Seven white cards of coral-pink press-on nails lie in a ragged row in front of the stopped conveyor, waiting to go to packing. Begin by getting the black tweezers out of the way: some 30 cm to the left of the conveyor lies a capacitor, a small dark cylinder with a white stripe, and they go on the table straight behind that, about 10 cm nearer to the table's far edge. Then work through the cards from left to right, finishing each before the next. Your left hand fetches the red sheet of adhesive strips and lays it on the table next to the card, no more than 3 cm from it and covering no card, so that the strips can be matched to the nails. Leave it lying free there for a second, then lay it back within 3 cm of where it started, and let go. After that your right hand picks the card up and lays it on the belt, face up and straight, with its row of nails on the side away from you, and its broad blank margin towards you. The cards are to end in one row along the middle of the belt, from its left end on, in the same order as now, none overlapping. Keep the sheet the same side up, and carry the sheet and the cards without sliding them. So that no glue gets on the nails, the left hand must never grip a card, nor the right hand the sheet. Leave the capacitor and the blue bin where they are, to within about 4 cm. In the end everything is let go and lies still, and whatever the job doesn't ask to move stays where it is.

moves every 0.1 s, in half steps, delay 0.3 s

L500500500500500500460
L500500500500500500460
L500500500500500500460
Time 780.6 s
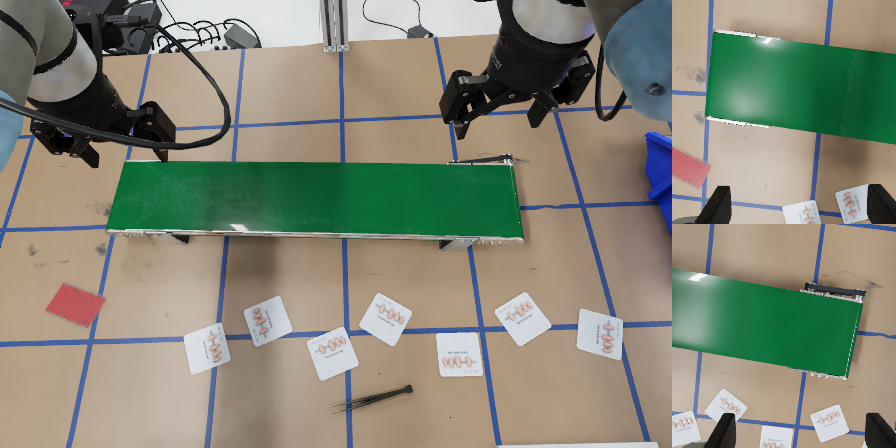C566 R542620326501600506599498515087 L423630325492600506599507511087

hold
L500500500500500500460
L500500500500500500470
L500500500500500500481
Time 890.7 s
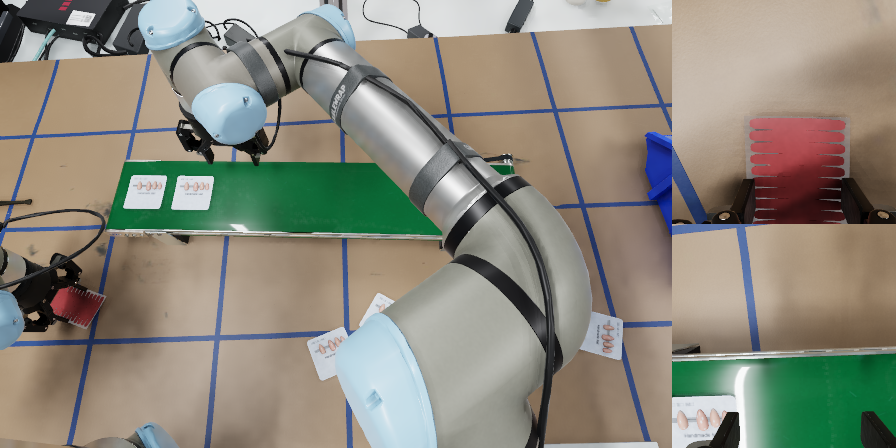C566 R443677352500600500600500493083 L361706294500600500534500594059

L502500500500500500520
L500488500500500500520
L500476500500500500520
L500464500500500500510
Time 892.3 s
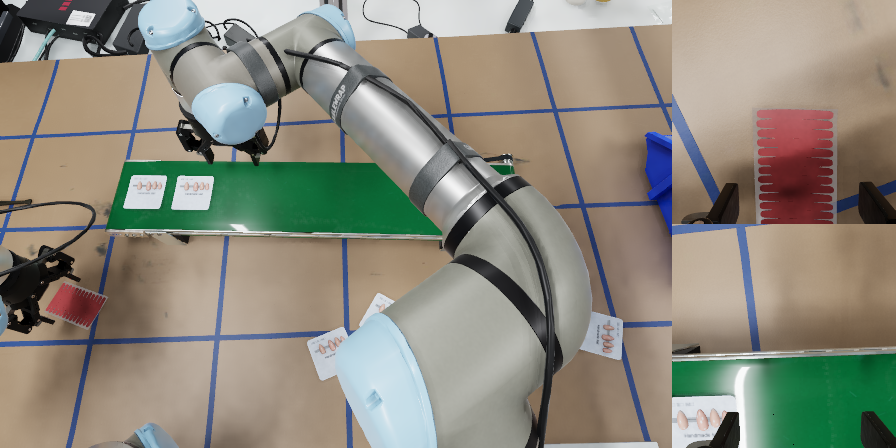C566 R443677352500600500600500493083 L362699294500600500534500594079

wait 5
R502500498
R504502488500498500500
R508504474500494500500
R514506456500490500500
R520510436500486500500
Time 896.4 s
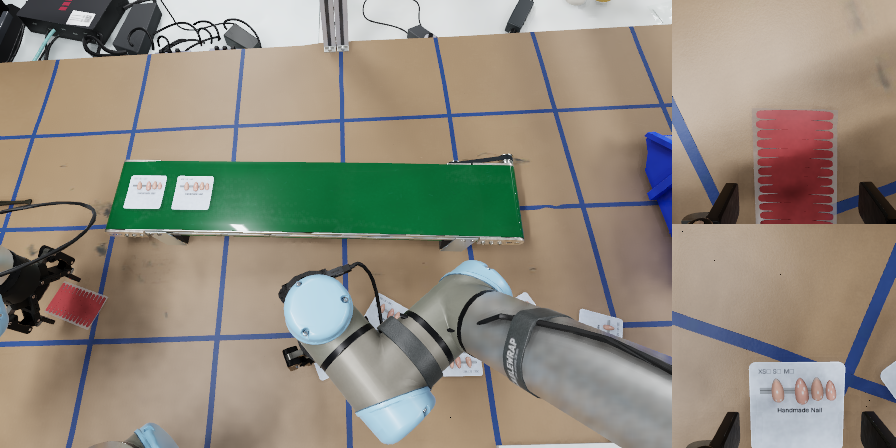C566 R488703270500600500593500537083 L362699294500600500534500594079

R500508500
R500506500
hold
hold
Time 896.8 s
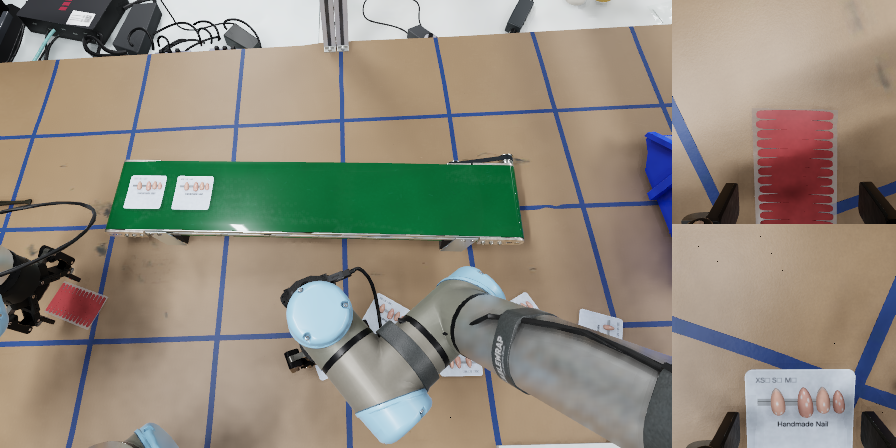C566 R487707270500600500593500538083 L362699294500600500534500594079

hold
hold
hold
R500498500500500500480
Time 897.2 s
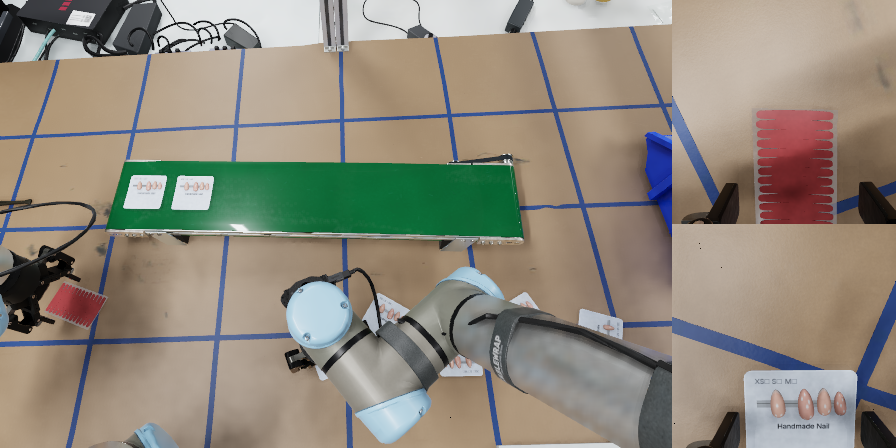C566 R487708269500600500593500537083 L362699294500600500534500594079

R500498500500500500480
R500498500500500500480
hold
R500498500500500500491
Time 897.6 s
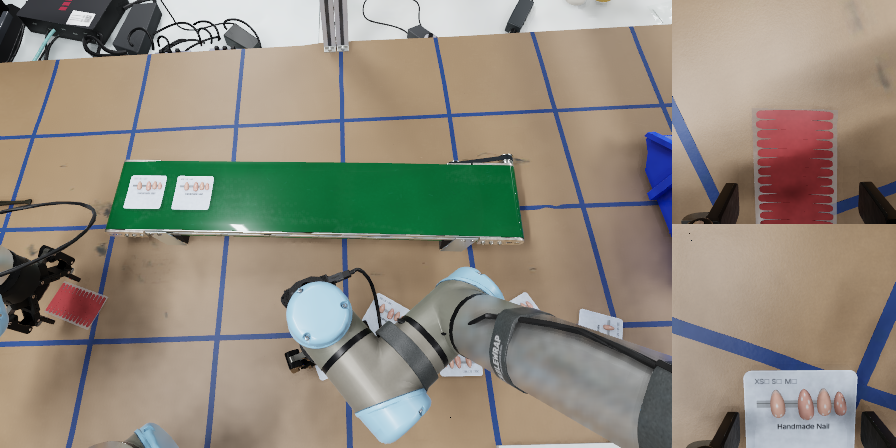C566 R487708269500600500593500537083 L362699294500600500534500594079

R500500500500500500491
R500488500500500500491
R500476500
R500464500
R500458500
R500454500
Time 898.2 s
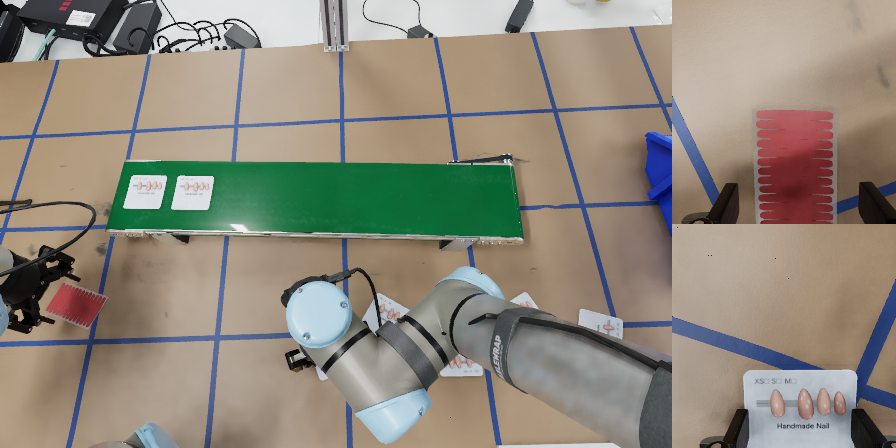C566 R488707269500600499593500537072 L362699294500600500534500594079

R500464500
R500476500
R500486500
R500494500
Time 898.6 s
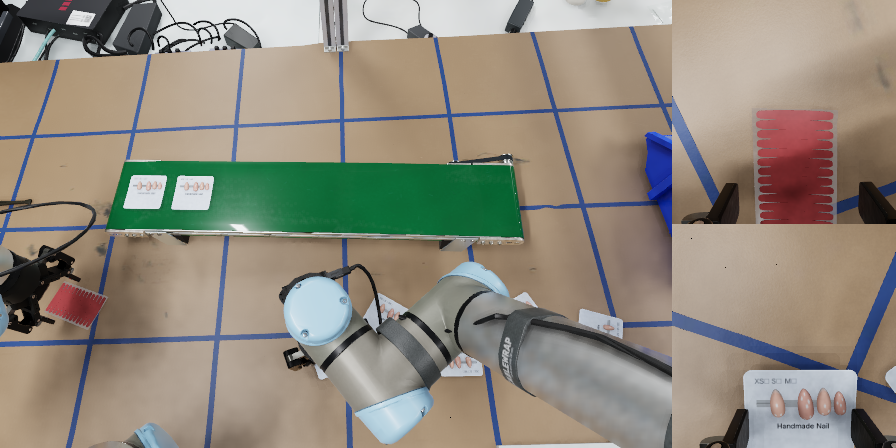C566 R488702270500600499593500537072 L362699294500600500534500594079

hold
hold
hold
R494498506
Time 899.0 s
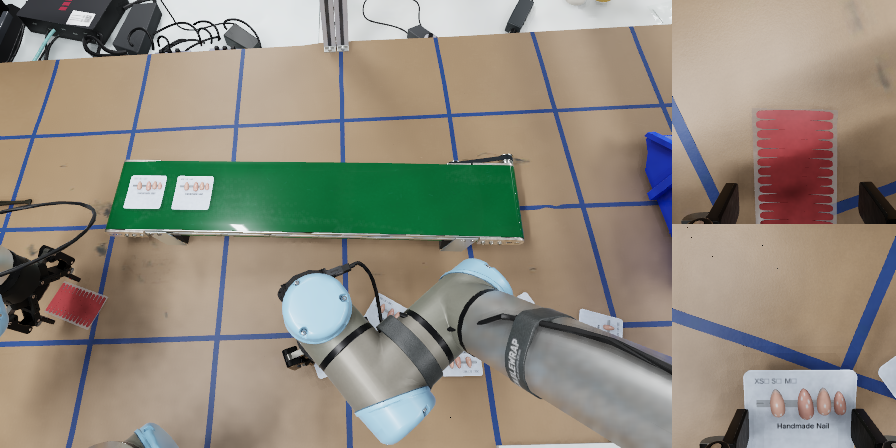C566 R488701270500600499593500537072 L362699294500600500534500594079

R482492526500504500490
R460482554500510500490
R438470588500516500490
R416458622500522500490
R399446650500526500490
R385438672500530500490
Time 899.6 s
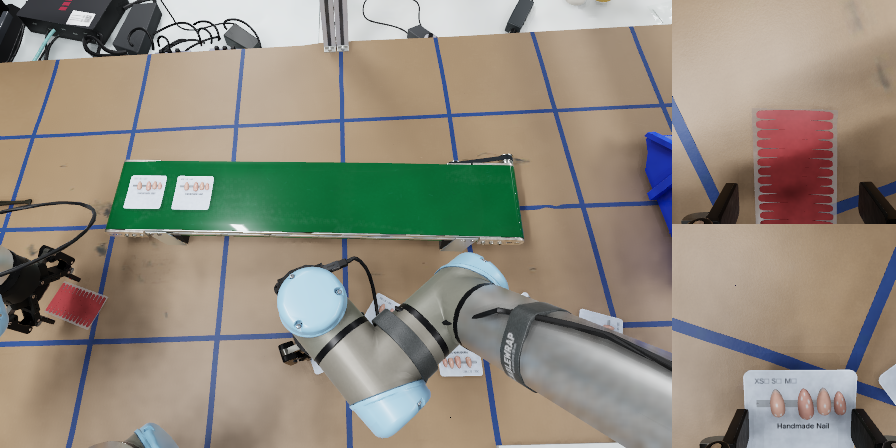C566 R484699274500600500594500535072 L362699294500600500534500594079

R379430686500534500490
R379426694500536500490
R383424694500536500490
R393426686500536500490
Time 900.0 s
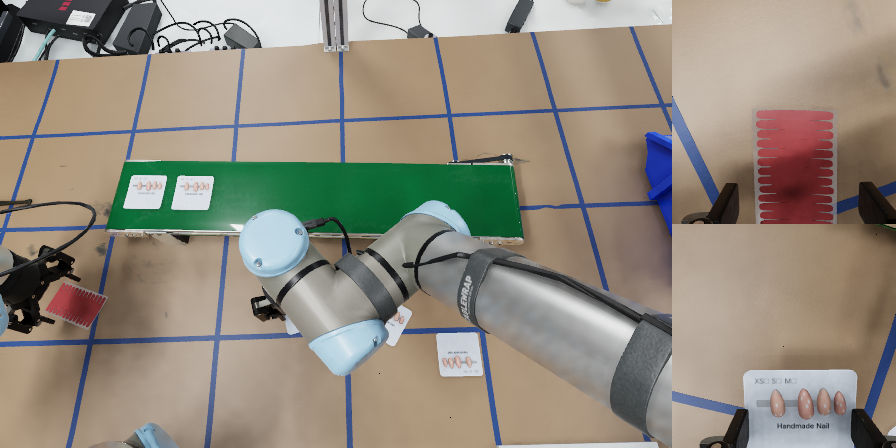C566 R474693289500600500596500526072 L362699294500600500534500594079

R405430672500534500490
R419436654500532500490
R432446630498528500490
R448456604498524500490
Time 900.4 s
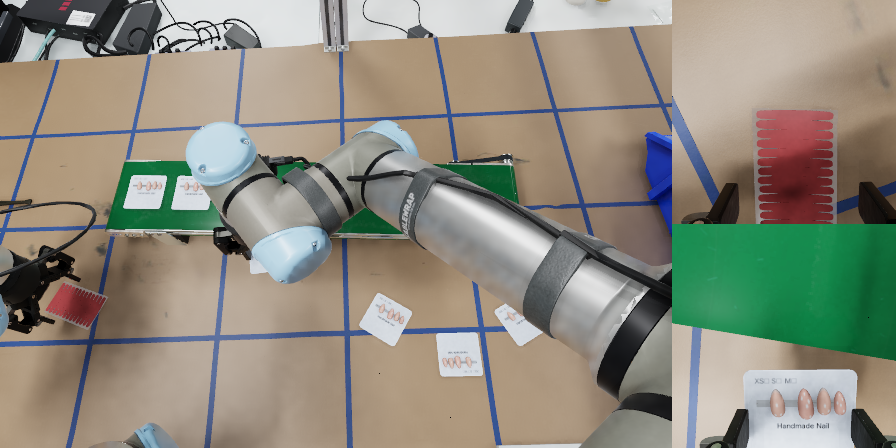C566 R459684313500600500599500512072 L362699294500600500534500594079

R464470574498518500490
R478482548500512500490
R488492528500506500490
R494498514
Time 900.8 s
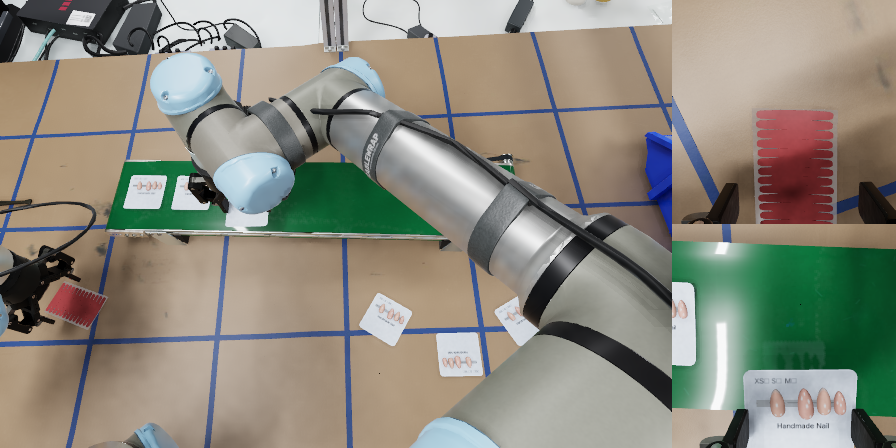C566 R450676330500600500600500499072 L362699294500600500534500594079

R498502506
R498504504
R500504502
R500504502
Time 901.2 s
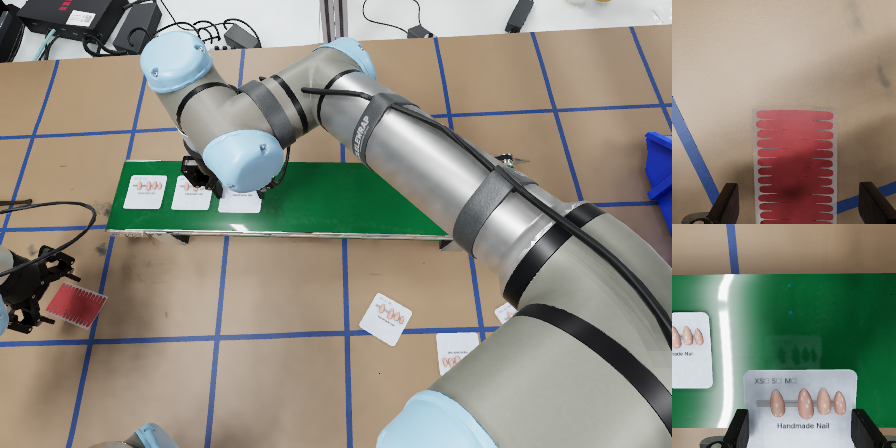C566 R448674333500600500600500496072 L362699294500600500534500594079

hold
hold
R490532518
R470588550
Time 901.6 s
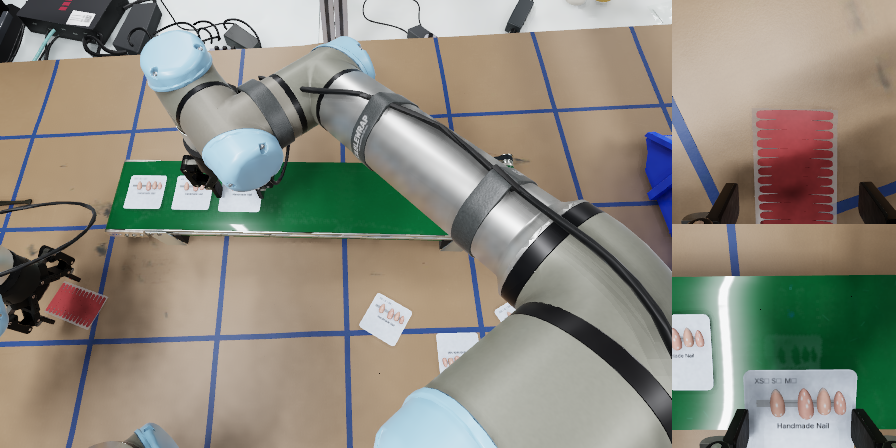C566 R448674334500600500600500496072 L362699294500600500534500594079

R460618564
R464604556
R474574540
R486542522
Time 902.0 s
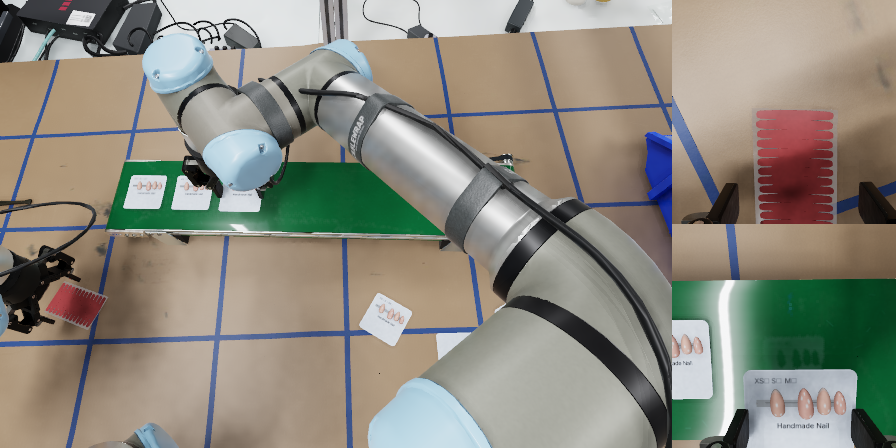C566 R447678336500600500600500496072 L362699294500600500534500594079

R492520512
R496508506
R498504502
hold
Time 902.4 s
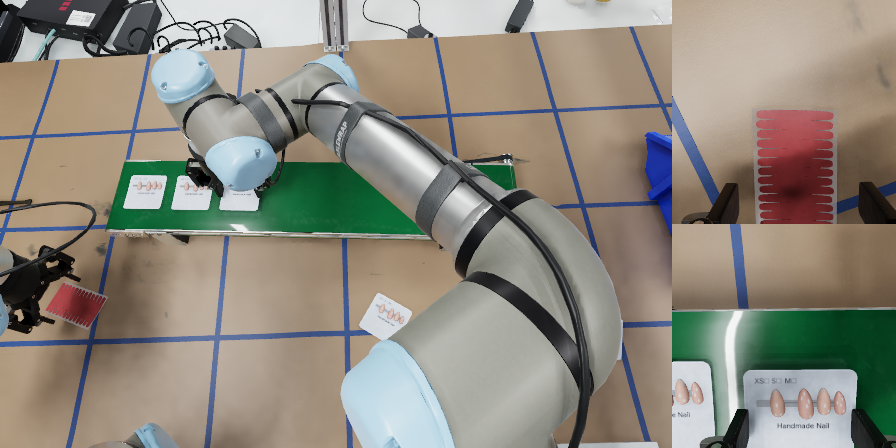C566 R443689342500600500600500496072 L362699294500600500534500594079

hold
R500498500500500500514
R500498498500500500511
R500486498500500500511
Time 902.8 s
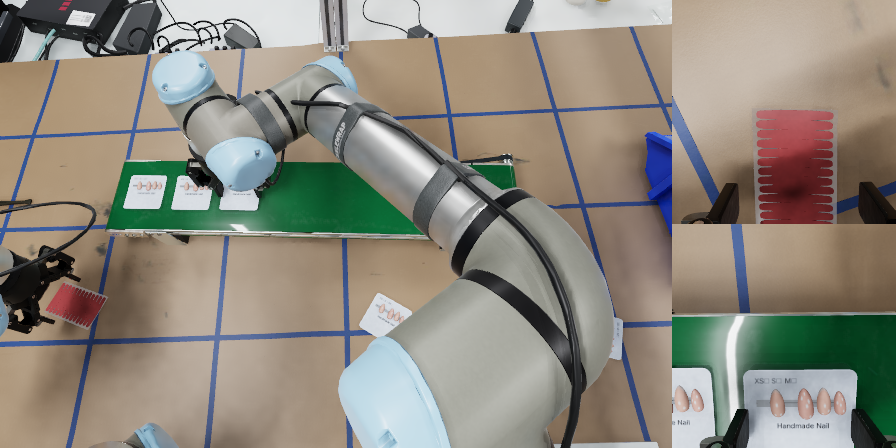C566 R443690342500600500600500496072 L362699294500600500534500594079

R500474498500500500511
R500462498500500500506
R500452500
R500448500
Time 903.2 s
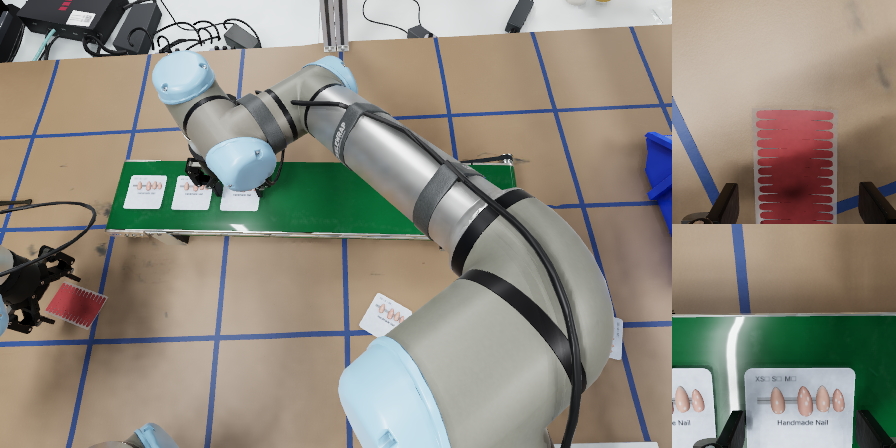C566 R443690342500600500600500496083 L362699294500600500534500594079

R500458500
R500468500
R498480500
R498486500
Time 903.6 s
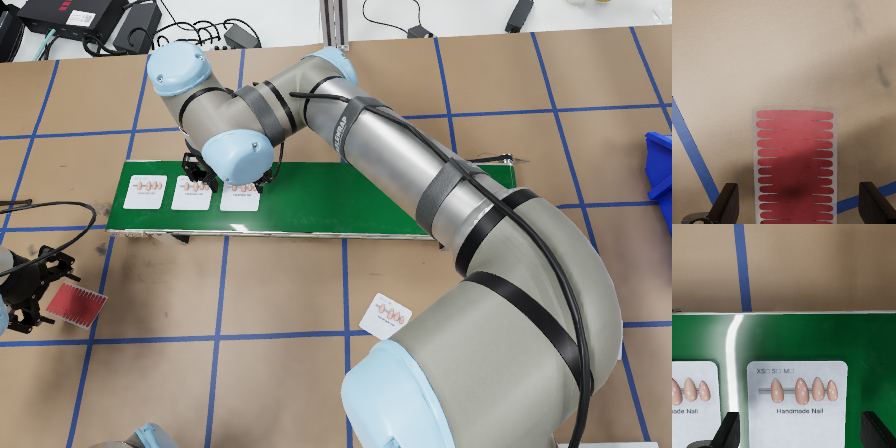C566 R443685342500600500600500496083 L362699294500600500534500594079

R498492500
R498496500
hold
hold
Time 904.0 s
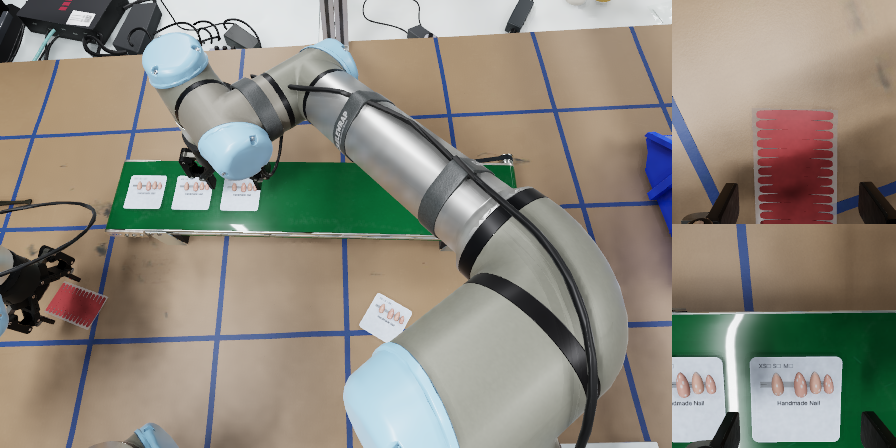C566 R443682342500600500600500496083 L362699294500600500534500594079

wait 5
R502504500
R502504500
L498518500
L498550500
L498566500
L500558498
L500540498
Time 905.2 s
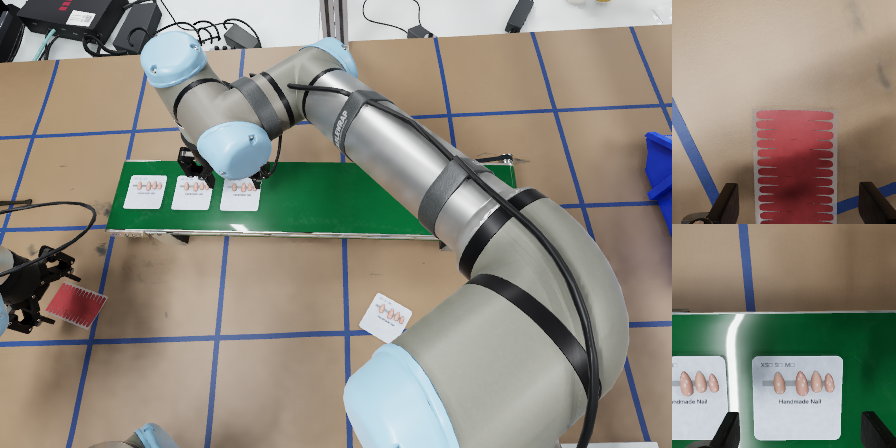C566 R443682342500600500600500496083 L362700294500600500534500594079

L500524498
L500512498
L500506500
hold
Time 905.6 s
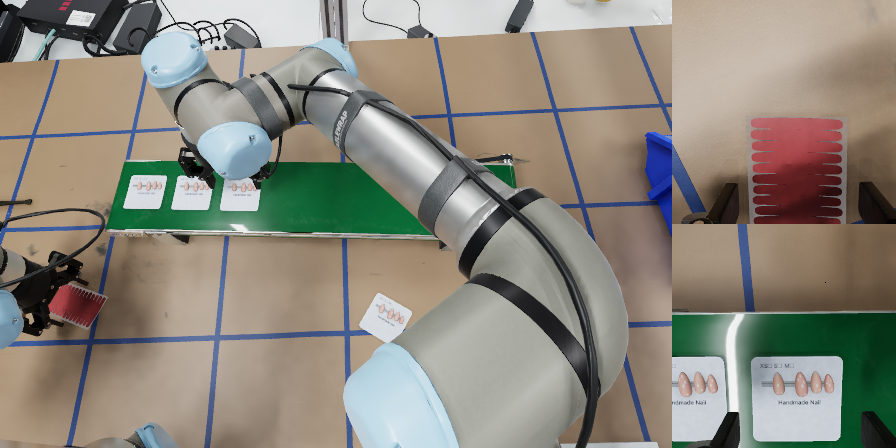C566 R443682342500600500600500496083 L362706294500600500534500594079

hold
hold
hold
L500500500500500500471
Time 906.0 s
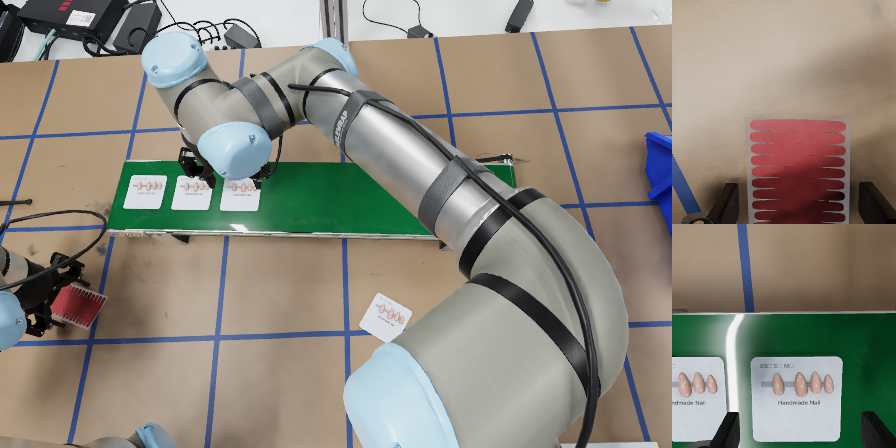C566 R443682342500600500600500496083 L361707294500600500534500594079

L500500500500500500471
L500500500500500500471
hold
L500500500500500500486
L500500500500500500491
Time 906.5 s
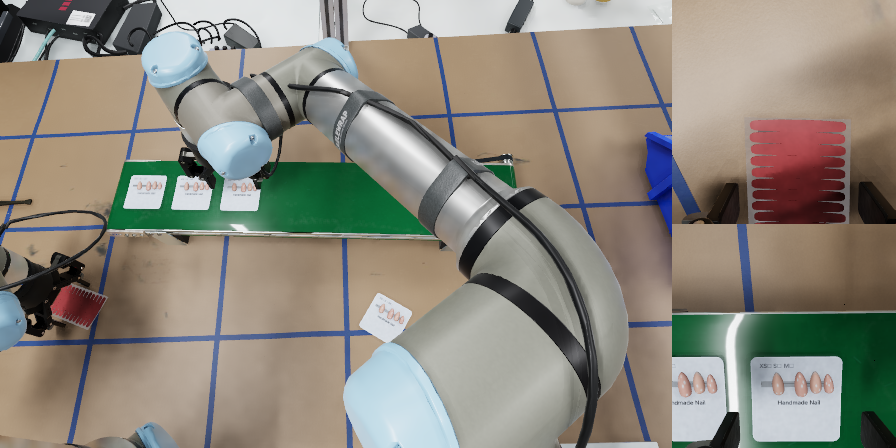C566 R443682342500600500600500496083 L361707294500600500534500594065

L500500500500500500491
L500500500500500500491
L500488500
L500476500
L500464500
L500454502
L498450502
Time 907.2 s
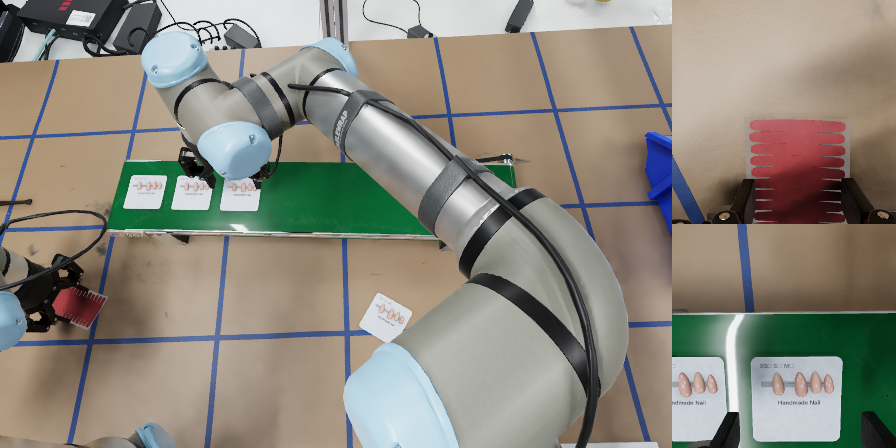C566 R443682342500600500600500496083 L362707293500600500534500594059

L498460502
L498472502
L498482502
L498490502
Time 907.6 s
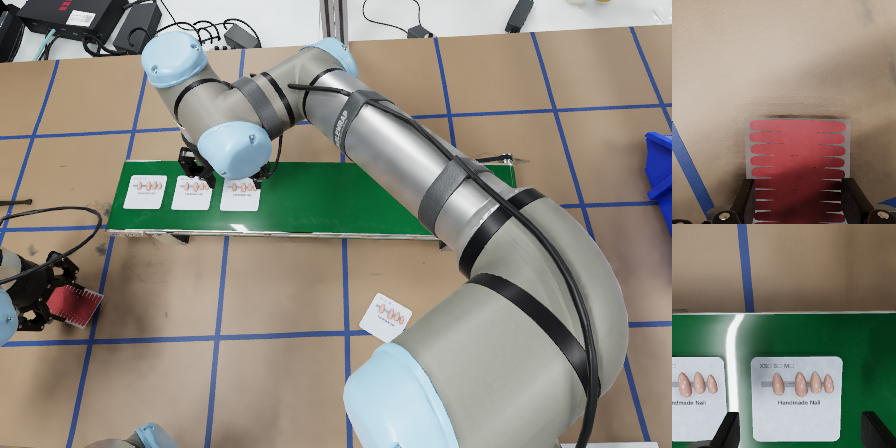C566 R443682342500600500600500496083 L362702293500600500534500594059

L498494500
L500498500
hold
hold
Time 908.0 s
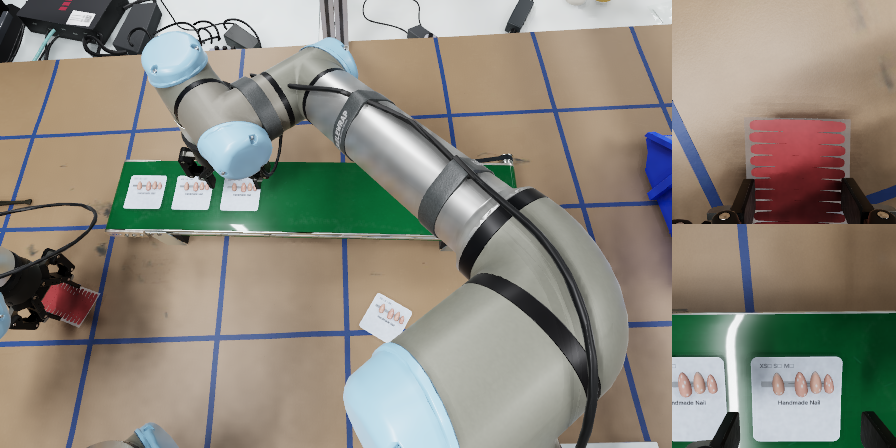C566 R443682342500600500600500496083 L362700293500600500534500594059

hold
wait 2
L500504498
hold
hold
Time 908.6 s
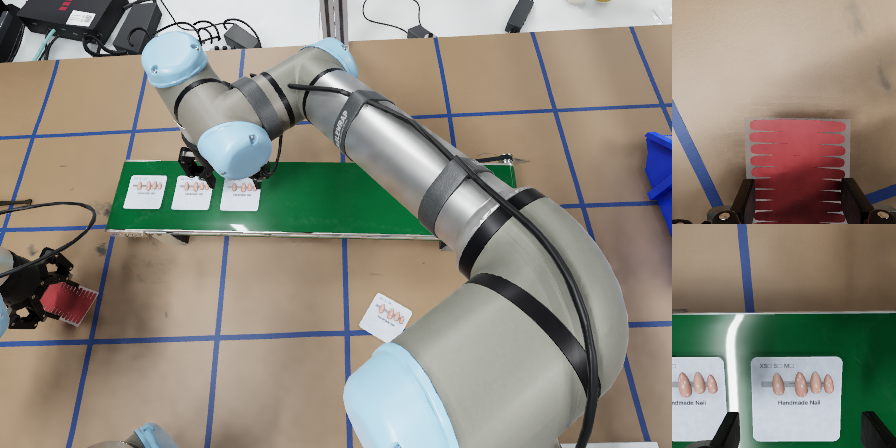C566 R443682342500600500600500496083 L361699294500600500534500594059

hold
L518498504500506500490
L564496508500520500490
L630492512500544500490
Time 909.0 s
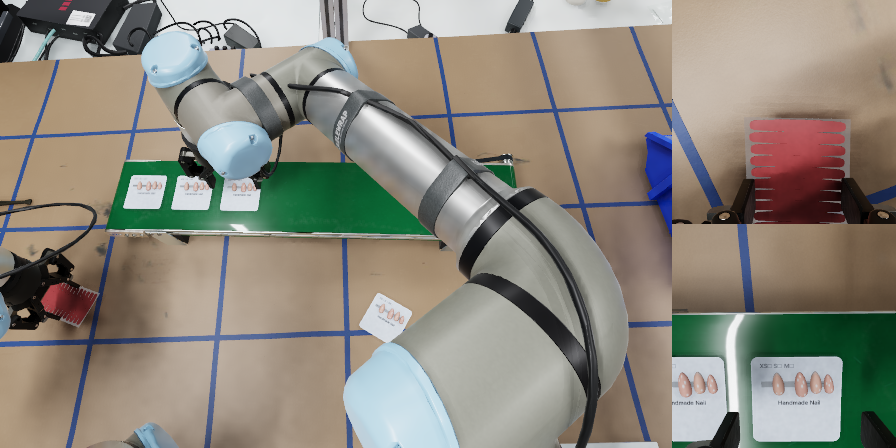C566 R443682342500600500600500496083 L362700293500600500534500594059

L702488505500568500490
L762486487500590500490
L718488483500576500490
L738488459500586500490
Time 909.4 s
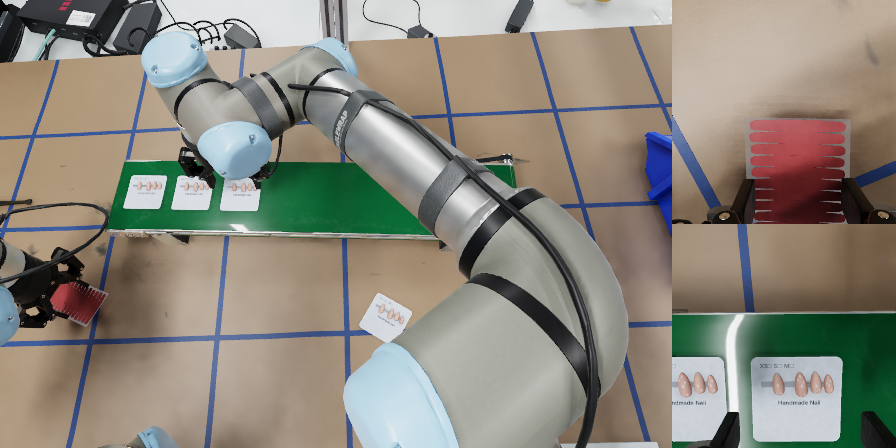C566 R443682342500600500600500496083 L368700294500600500541500591059

L742490433500590500490
L744490411500596500490
L688494423500574500490
L660494421500568500490
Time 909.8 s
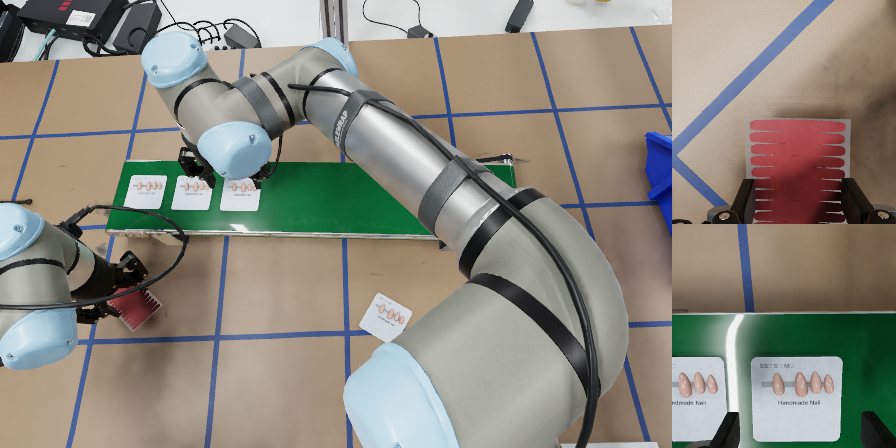C566 R443682342500600500600500496083 L397698293500600500569500572059

L616496436500550500490
L578498454500534500490
L548498470500522500490
L526498482500512500490
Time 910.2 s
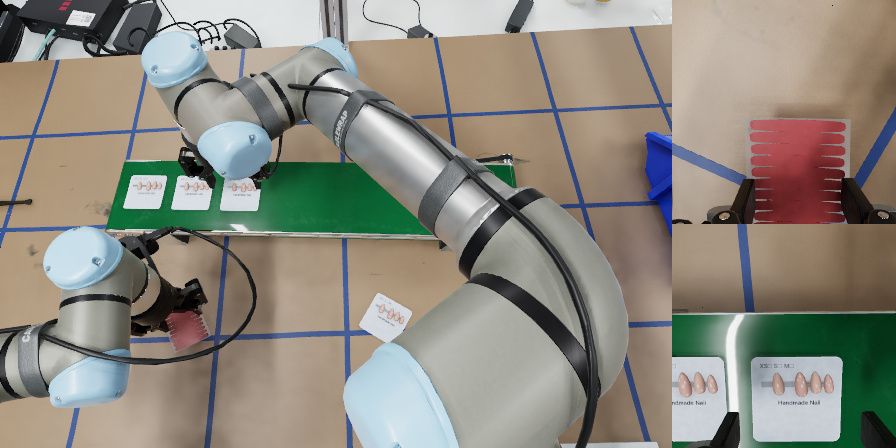C566 R443682342500600500600500496083 L424697283500600500591500542059

L512498492500506500490
L506498496
L504498498
hold
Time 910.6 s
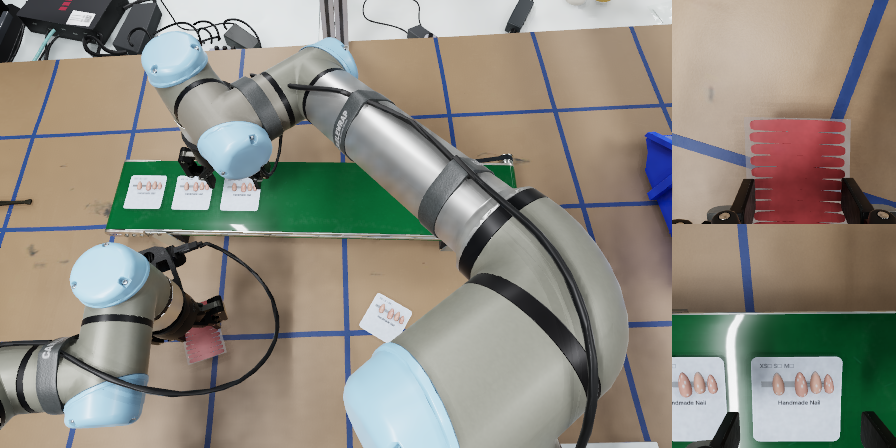C566 R443682342500600500600500496083 L429697279500600500594500534059

hold
L508498502500504500490
L534498508500514500490
L572498512500532500490
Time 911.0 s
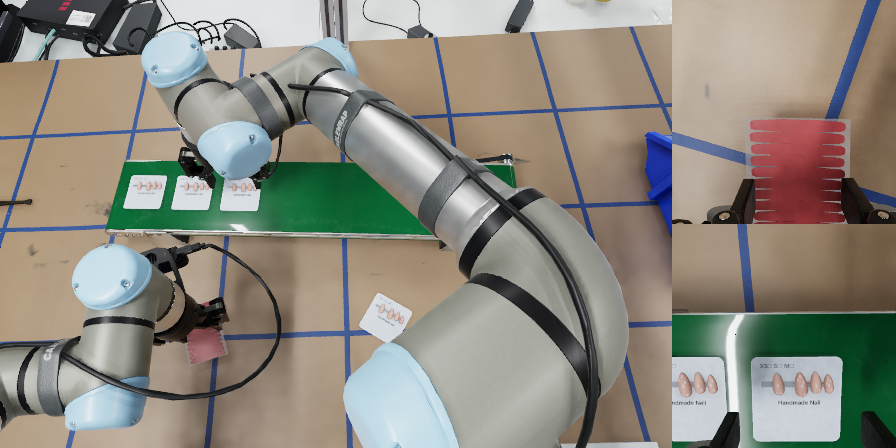C566 R443682342500600500600500496083 L430697279500600500594500533059

L622498516500550500490
L670498509500568500490
L714500497500582500490
L748504475500592500490
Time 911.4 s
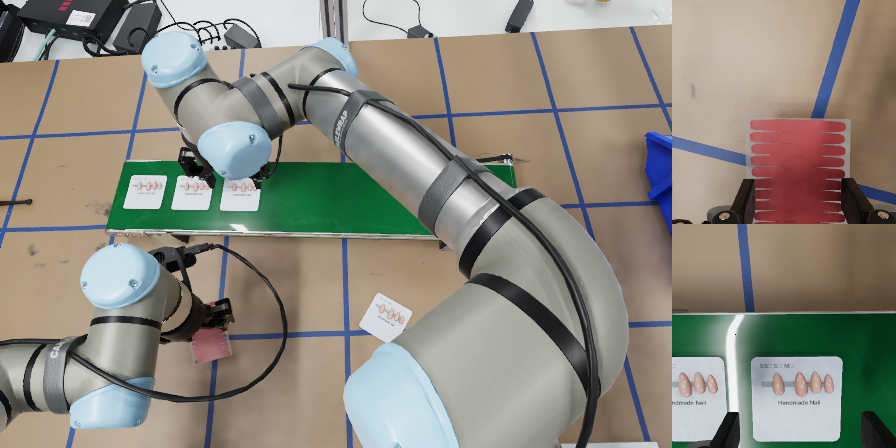C566 R443682342500600500600500496083 L435697279500600499597500525059

L700506473500572500490
L710510453500574500490
L708512435502574500490
L710516419502574500490
